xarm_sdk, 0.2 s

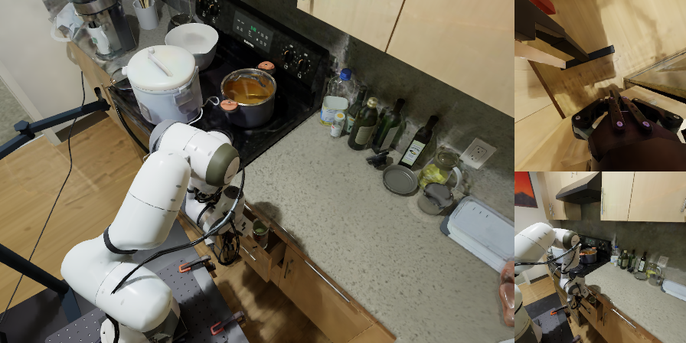R 314 168 255, -22 -5 -97, 30 95 -11, 9. Camera 131 -335 1528, 32 48 -82, 83 -56 0
arm.set_servo_cartesian([313.9, 167.7, 254.7, -173.5, -11.2, 161.1])
arm.set_gripper_position(91)

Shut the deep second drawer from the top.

arm.set_servo_cartesian([326.7, 166.8, 234.2, -174.9, -8.0, 158.2])
arm.set_gripper_position(171)
